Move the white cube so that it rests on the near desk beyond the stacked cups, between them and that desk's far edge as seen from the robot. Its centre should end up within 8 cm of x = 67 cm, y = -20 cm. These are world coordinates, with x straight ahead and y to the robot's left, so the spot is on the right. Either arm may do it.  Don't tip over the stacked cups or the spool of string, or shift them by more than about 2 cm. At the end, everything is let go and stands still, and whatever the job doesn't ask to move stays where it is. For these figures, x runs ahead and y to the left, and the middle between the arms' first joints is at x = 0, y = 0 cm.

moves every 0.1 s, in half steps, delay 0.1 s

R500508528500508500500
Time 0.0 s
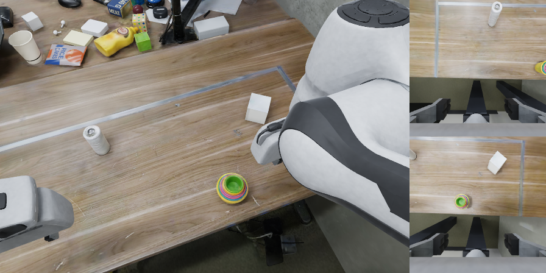C559 R545615311502600498593499538079e586529205 L428616269502600498593499536078e468528163

R499514556500514500500
R500524582500522500500
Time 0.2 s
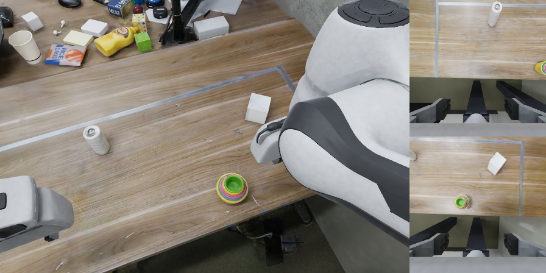C559 R544615312502600499593498537078e585528206 L428616269502600498593499536078e468528163

R500534601496526499500
R500542612494528498500
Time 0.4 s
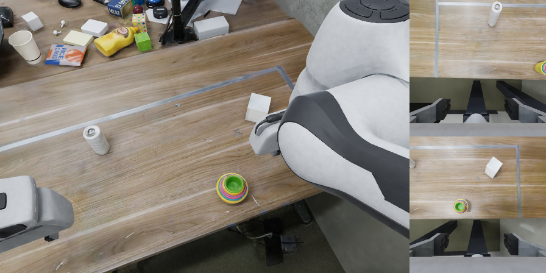C559 R544615318501600502595499531078e583527210 L428616269502600498593499536078e468528163

R500540592492520499500
R499542594492520499500
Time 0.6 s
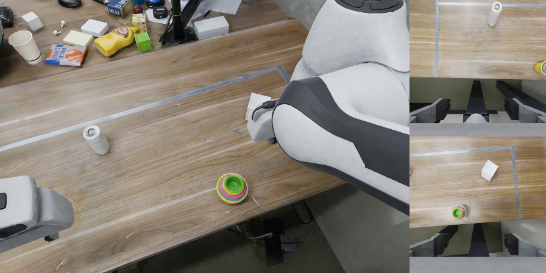C559 R544617325501600502597499525078e580524217 L428616269502600498593499536078e468528163

R498542596492522499500
R500540603494526498500
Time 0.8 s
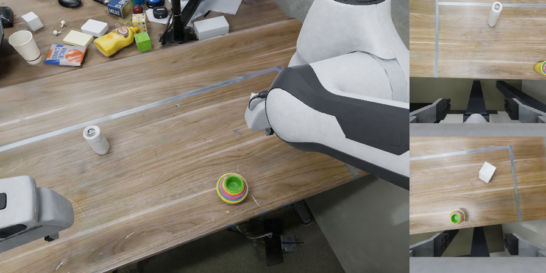C559 R544619329501600501598499522078e578523223 L428616269502600498593499536078e468528163

R501536584496522499500
R499540588496522499500
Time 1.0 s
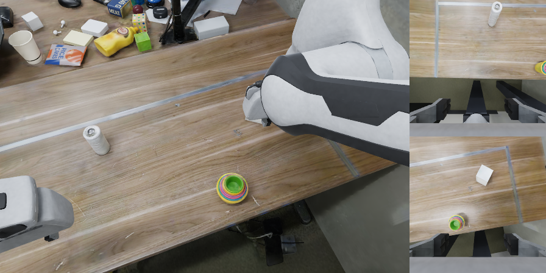C559 R544621335501600501599499516078e576522229 L428616269502600498593499536078e468528163

R500544591496522499500
R501546600496524499500
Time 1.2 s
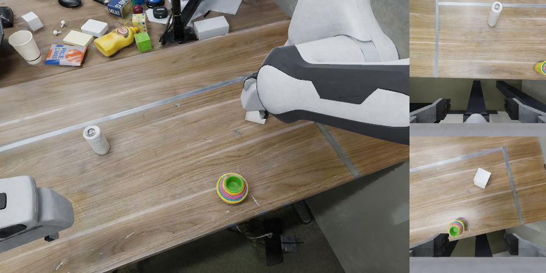C559 R544623340501600501599499511078e574521236 L428616269502600498593499536078e468528163

R502540582496520499500
R502546587496522499500
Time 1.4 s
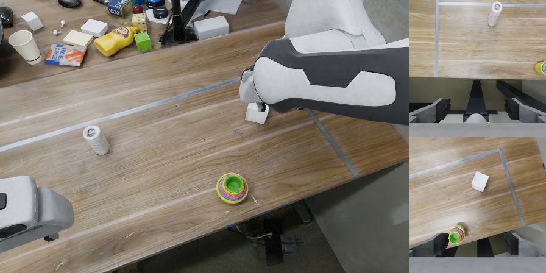C559 R544625346500600501600500506078e572522242 L428616269502600498593499536078e468528163

R500550591496522499500
R501554600498526499500
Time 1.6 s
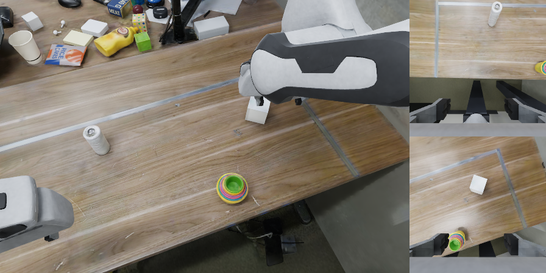C559 R544627351500600500600500501078e571522248 L428616269502600498593499536078e468528163

R502548582496520499500
R501554584496520499500
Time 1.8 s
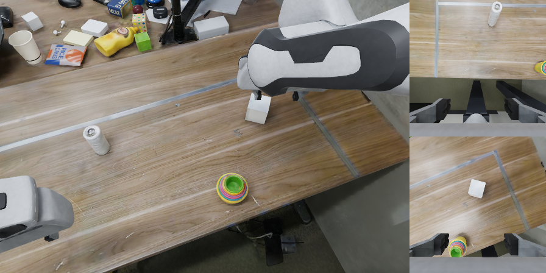C559 R544629357500600501600500495078e570523253 L428616269502600498593499536078e468528163

R500558586498522499500
R501562595498526499500
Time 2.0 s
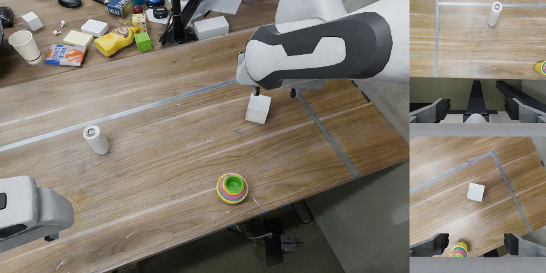C559 R544632362500600500600500491078e568525259 L428616269502600498593499536078e468528163

R501554578498520499500
R501564578497520501500
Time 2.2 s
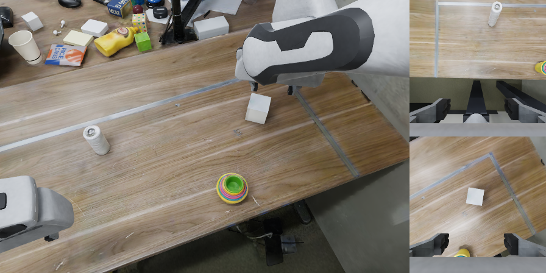C559 R544635367500600501599500485078e567527265 L428616269502600498593499536078e468528163

R501570578497522501500
R500578582499526502500
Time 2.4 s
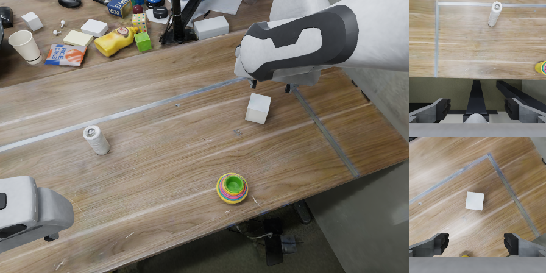C559 R544638372501600501598500481078e566529270 L428616269502600498593499536078e468528163

R499568568497520501500
R497578561497514501500
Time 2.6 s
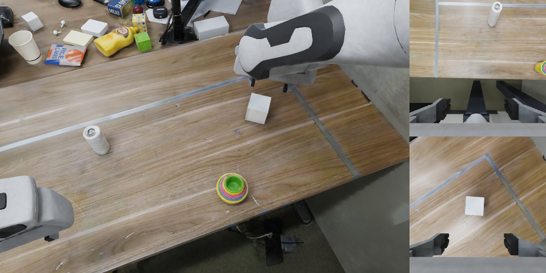C559 R544642376501600501597500476078e565531275 L428616269502600498593499536078e468528163

R498582553497508501500
R498582549499506502500
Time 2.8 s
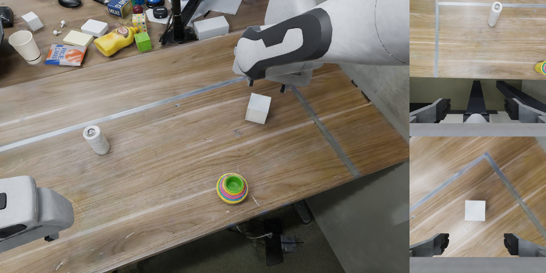C559 R544647380501600501596499473078e564534280 L428616269502600498593499536078e468528163

R500578543
R501560535
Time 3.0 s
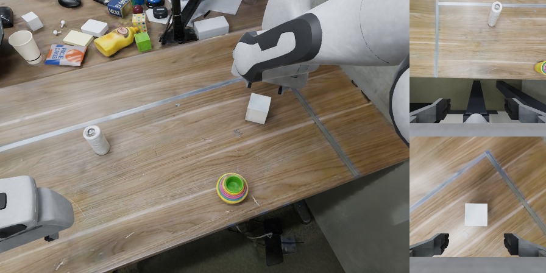C559 R544652382501600501596500473078e563537284 L428616269502600498593499536078e468528163

R500552526
R500544522
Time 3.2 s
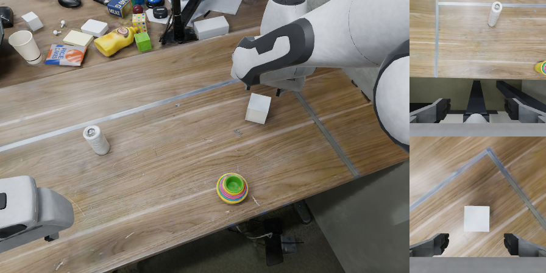C559 R544656384501600501596499472078e563539287 L428616269502600498593499536078e468528163

R500542517
R501540513
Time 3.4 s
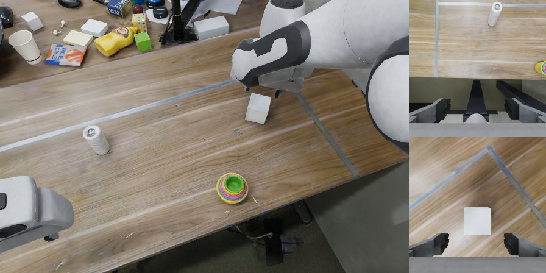C559 R544658385501600501596499472078e562541288 L428616269502600498593499536078e468528163

R501538513
R501538513
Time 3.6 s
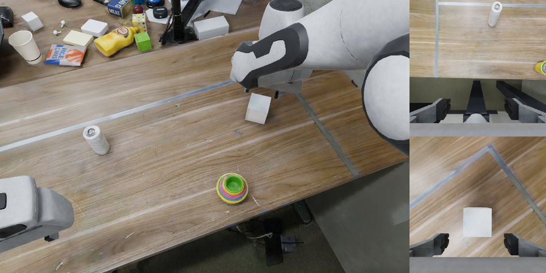C559 R544660385501600501596499472078e562542289 L428616269502600498593499536078e468528163

R501536513
R501536513
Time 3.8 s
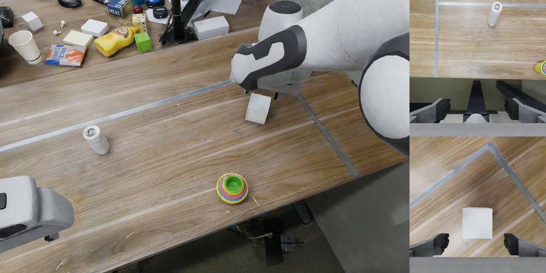C559 R543661385501600501596499472078e562542290 L428616269502600498593499536078e468528163

R502532512
R502526512
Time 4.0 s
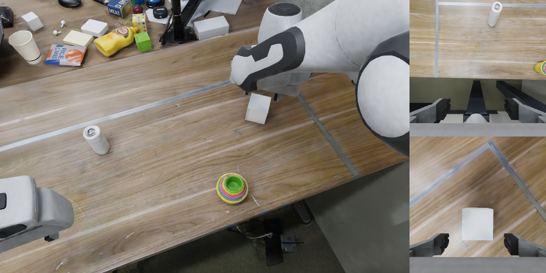C559 R543662385501600501596499472078e562543291 L428616269502600498593499536078e468528163

R502520512
R500518511
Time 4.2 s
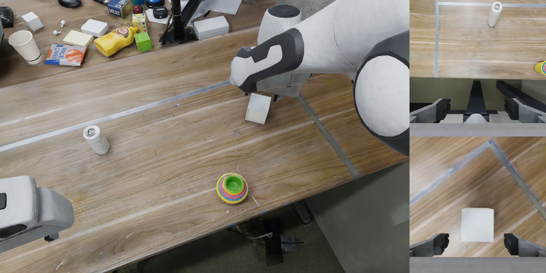C559 R544663385501600501596499472078e562543291 L428616269502600498593499536078e468528163

R500516511
R501516509
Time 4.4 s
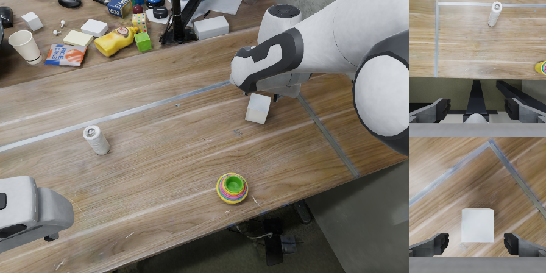C559 R543663386500600501596500472078e562543291 L428616269502600498593499536078e468528163

R501514507
R501514507
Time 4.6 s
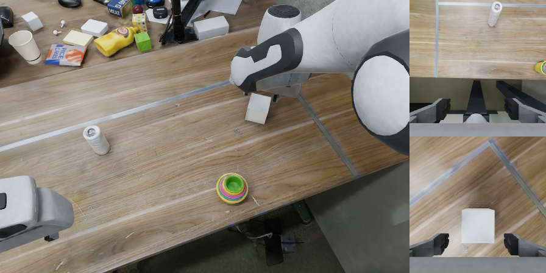C559 R543664386500600500596500472078e562544292 L428616269502600498593499536078e468528163

R501512507
R501512507
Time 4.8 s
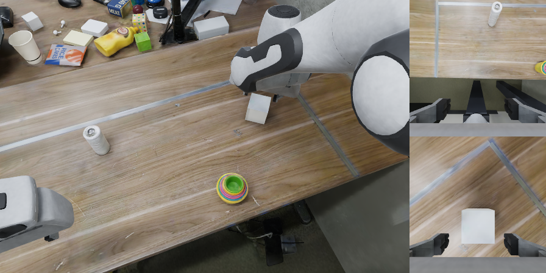C559 R543664386500600500596500471078e561544292 L428616269502600498593499536078e468528163

R502510505
R500508504
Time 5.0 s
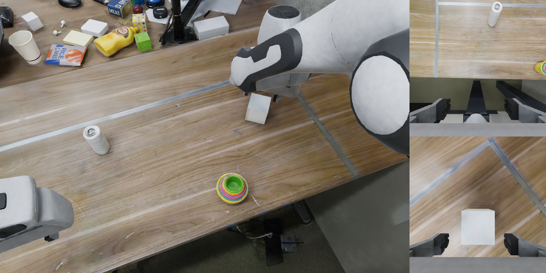C559 R544664386500600500596500471078e561544292 L428616269502600498593499536078e468528163

R500508504
R500506504
R500506504
R501508503
R501508503
R501508503
R501508503
R501508503
R501506503
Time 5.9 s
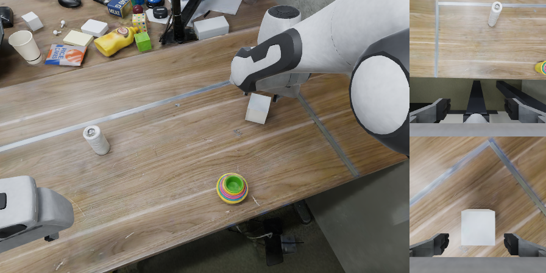C559 R544665386500600500596500471078e561544292 L428616269502600498593499536078e468528163

R501506503
hold
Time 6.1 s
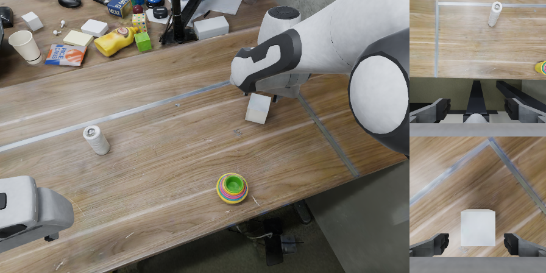C559 R544665386500600500596500471078e561545293 L428616269502600498593499536078e468528163

hold
hold
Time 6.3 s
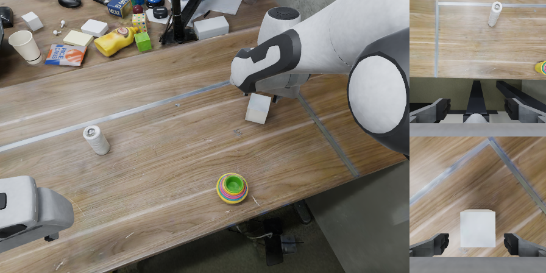C559 R544666386500600500596500471078e561545293 L428616269502600498593499536078e468528163

hold
R502502505
R503506508
R505510509
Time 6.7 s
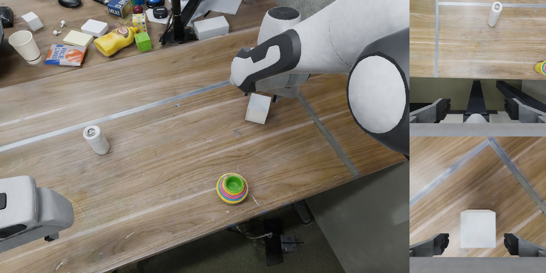C559 R544666387500600500596500471078e561545293 L428616269502600498593499536078e468528163

R503514508
R502518505
